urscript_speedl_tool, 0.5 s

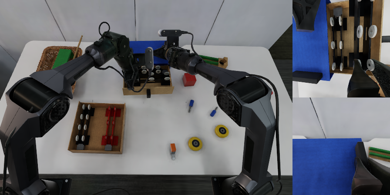R 114 586 564, -4 64 77, 100 0 6, 14. L -24 578 408, 24 96 17, 5 17 -98, 27. Camera 733, 3 88 47, 100 -3 0

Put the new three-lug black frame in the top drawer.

speedl(in_tool([0.000, 0.000, 0.000, 0.00, 0.00, 0.00]), a=5) # right
rq_move(255) # right
speedl(in_tool([-0.008, 0.006, 0.033, 0.00, 0.00, 0.00]), a=5) # left
rq_move(255) # left
